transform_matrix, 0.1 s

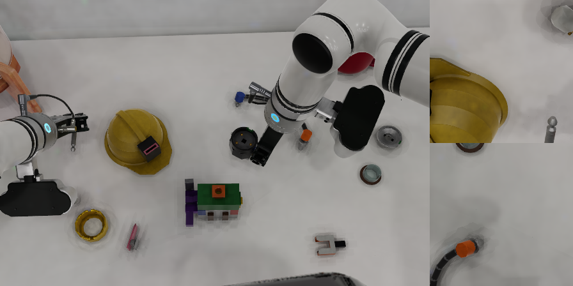R 405 -93 70, 7 13 -99, -82 57 2, 18. L 509 215 61, 58 -14 -80, 12 99 -9, 14. Camera 98 21 775, 43 -5 -90, -12 -99 0
right matrix: -0.562 -0.825 0.066 0.405 -0.814 0.565 0.133 -0.093 -0.147 0.021 -0.989 0.070; gripper: 0.018
left matrix: -0.803 0.122 0.583 0.509 0.046 0.989 -0.143 0.215 -0.594 -0.088 -0.799 0.061; gripper: 0.014

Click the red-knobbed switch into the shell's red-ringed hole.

right matrix: -0.523 -0.851 0.043 0.386 -0.830 0.520 0.200 -0.084 -0.193 0.069 -0.979 0.098; gripper: 0.005
left matrix: -0.773 0.128 0.622 0.517 -0.020 0.974 -0.225 0.192 -0.635 -0.186 -0.750 0.077; gripper: 0.000
